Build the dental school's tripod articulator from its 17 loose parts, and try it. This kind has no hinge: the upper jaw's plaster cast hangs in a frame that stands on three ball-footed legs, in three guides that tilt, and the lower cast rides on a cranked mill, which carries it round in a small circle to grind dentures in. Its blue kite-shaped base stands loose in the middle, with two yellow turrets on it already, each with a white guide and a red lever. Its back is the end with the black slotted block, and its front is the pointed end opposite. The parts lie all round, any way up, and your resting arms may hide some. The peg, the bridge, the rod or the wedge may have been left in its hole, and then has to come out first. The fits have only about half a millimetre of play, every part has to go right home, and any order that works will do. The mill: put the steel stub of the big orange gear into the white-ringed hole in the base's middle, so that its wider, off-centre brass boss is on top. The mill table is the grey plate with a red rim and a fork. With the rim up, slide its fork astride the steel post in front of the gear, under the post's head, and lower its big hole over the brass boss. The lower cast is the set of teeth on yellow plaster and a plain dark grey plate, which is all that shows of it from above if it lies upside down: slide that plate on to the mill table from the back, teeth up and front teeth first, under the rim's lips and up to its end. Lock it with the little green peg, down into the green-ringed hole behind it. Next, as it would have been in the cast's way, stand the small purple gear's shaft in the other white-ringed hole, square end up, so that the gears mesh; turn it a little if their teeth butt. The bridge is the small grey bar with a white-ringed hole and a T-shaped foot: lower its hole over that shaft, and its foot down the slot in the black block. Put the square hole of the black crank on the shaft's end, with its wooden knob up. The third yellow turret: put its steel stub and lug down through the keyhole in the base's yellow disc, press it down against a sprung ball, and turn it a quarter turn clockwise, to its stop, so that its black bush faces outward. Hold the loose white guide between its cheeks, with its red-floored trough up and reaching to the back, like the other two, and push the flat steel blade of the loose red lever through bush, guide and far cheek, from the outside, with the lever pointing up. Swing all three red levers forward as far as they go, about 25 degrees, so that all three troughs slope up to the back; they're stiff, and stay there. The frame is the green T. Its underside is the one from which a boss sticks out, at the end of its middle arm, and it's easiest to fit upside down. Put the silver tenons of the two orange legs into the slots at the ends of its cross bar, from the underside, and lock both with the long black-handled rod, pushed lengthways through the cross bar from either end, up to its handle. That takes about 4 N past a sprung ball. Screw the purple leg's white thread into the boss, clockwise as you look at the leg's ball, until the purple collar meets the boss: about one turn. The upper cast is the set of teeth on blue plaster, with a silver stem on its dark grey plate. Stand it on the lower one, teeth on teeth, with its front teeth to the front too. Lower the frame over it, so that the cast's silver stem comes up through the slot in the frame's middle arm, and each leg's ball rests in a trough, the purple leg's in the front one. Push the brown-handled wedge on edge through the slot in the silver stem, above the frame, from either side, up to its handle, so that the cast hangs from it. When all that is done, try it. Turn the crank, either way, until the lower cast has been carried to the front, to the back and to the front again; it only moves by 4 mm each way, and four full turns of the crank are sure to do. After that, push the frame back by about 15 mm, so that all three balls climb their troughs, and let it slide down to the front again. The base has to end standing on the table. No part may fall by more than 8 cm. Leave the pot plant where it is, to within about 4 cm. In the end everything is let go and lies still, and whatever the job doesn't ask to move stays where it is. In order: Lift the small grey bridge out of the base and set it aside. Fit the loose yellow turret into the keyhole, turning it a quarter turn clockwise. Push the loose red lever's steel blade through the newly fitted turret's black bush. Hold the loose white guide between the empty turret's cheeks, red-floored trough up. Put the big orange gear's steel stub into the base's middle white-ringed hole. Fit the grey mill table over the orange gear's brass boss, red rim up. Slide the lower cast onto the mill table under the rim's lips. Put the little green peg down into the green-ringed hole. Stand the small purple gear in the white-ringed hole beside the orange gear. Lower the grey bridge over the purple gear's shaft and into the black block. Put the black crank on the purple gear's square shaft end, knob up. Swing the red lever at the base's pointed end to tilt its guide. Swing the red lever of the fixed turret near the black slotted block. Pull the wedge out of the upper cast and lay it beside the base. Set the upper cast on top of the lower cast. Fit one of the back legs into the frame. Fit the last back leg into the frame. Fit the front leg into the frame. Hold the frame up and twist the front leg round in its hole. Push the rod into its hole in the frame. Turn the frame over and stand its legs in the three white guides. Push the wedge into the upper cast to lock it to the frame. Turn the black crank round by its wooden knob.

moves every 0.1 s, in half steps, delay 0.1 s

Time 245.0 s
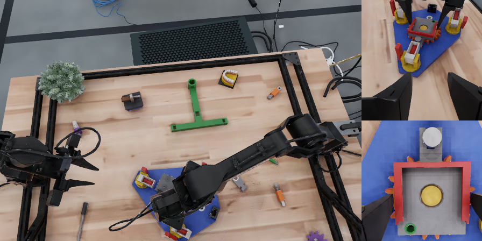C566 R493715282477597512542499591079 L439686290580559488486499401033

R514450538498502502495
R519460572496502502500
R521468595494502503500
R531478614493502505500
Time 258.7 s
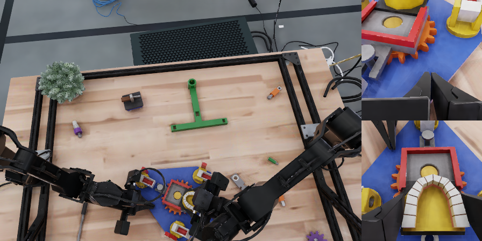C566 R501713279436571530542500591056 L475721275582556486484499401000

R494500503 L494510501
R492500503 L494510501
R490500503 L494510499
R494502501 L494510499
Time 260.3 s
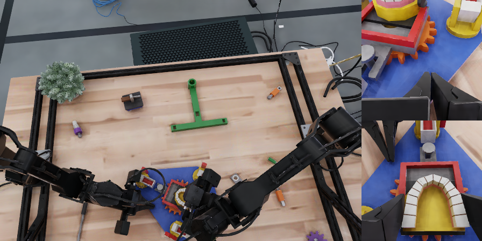C566 R495713281436571529542500591056 L475721275582556486484499401000

R492500503 L494510501
R492500503 L494510501
R494500501 L494510501
R494500501 L494510501
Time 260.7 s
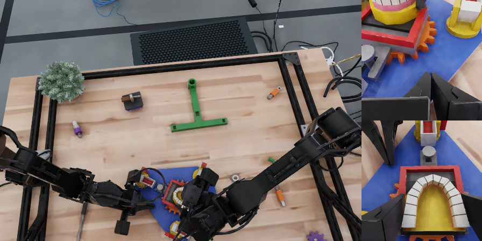C566 R494713282436571529542500591056 L475721275582556486484499401000

R492500503 L492510499
R490498503 L492510499
R490500503 L494510501
R494500503 L494510501
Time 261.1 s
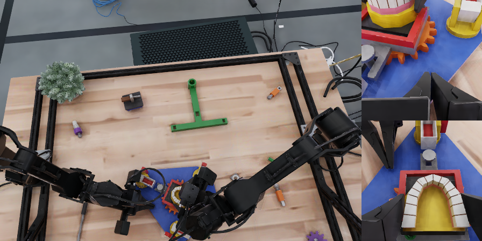C566 R492713283436571529542500591056 L475721275582556486484499401000

R496500502 L494510501
R494500501 L492512501
R492500503 L494512501
R492500503 L494510501
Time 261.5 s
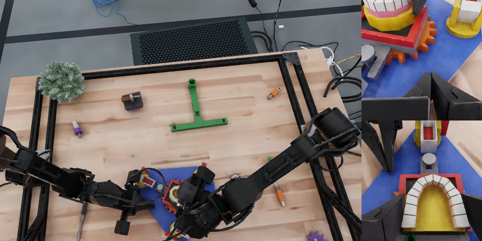C566 R491713283436571529542500591056 L475721275582556486484499401000

R494502503 L494508501
L494510499
L494510499
L494510501
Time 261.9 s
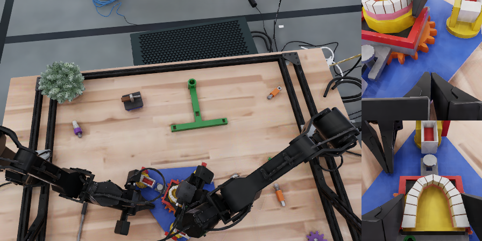C566 R491713283437572529541500591056 L475721275582556486484499401000

L494510501
L494508501
L492510499
L494508501
L494510501
R498498502500500502514 L494510501
R498500500500500502511 L494510501
R498500500500500500507 L494510499
L494510501
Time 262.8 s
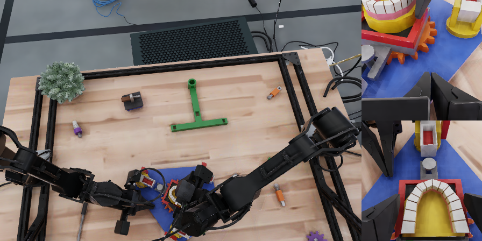C566 R490712284436571529542500591065 L475721275582556486484499401000

L496508500
L494510501
L494508501
L494510501
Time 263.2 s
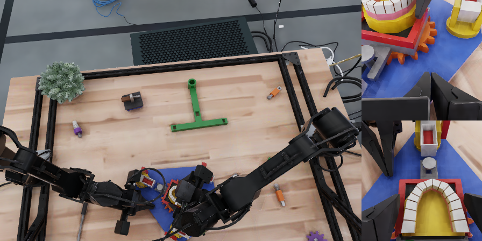C566 R490712284436571529542500591065 L475721275582556486484499401000

L494510499
L494510499
L494510501
L494510501
L494510501
L494510501
R506496497 L494500499
R510490497 L494494499
R521476490 L494476503
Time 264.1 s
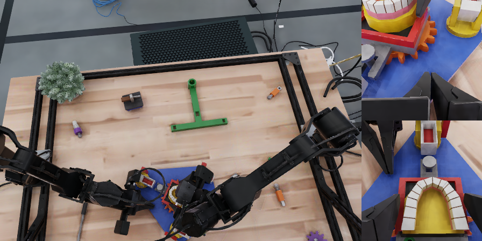C566 R491712283436571529541500591065 L475721275581557487484499401000

R529466487 L493456505
R542462500501500494463 L484428515
R549462517499502488463 L472410521
R558468546496504478475 L448404533
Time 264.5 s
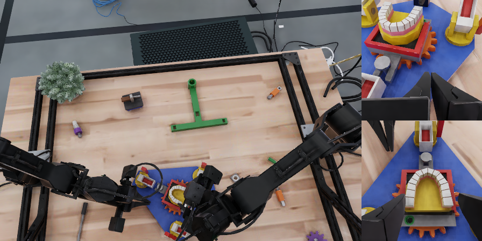C566 R497706282438573529541498591045 L472711277580559487484500401000

R566476567493506469493 L432404539500498502500
R582482585488508461500 L411416541
R595484590484510456500 L399428542500498504500
R606494583480512456500 L402452536
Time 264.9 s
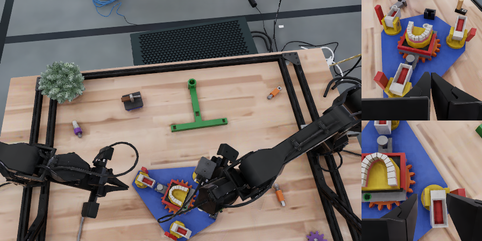C566 R512701296458587527545494589029 L457692285579560488486499401000

R611504574478514456500 L409468529
R617520556476514457500 L434484517
R620530546474516459500 L455490511
R623542533470520461500 L479494504
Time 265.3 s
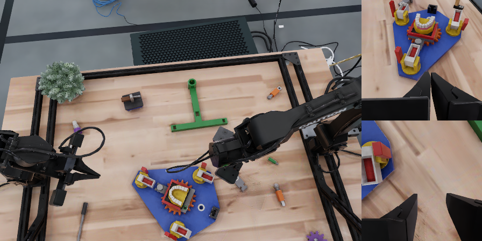C566 R535702311489598515553493585029 L441686290579560488486499401000

R624546523467522465500 L494498501
R614542507469520469500
R599532500471520473500
R567520497478516482500
